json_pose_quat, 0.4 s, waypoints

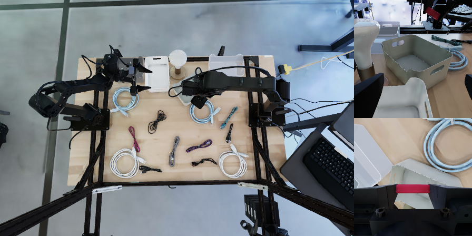R 109 -138 165, 33 -11 -94, -73 60 -33, 50. L 174 144 162, -6 -97 -22, -100 6 -1, 80. Camera -164 16 924, 18 -1 -98, -2 -100 0
{"right": {"position": [0.109, -0.138, 0.165], "rotation": [0.126, -0.427, 0.887, -0.125], "gripper": 0.050}, "left": {"position": [0.174, 0.144, 0.162], "rotation": [0.455, 0.533, -0.571, 0.429], "gripper": 0.080}}

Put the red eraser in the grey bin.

{"right": {"position": [0.148, -0.118, 0.142], "rotation": [0.123, -0.383, 0.904, -0.148], "gripper": 0.009}, "left": {"position": [0.175, 0.144, 0.163], "rotation": [0.455, 0.532, -0.571, 0.430]}}
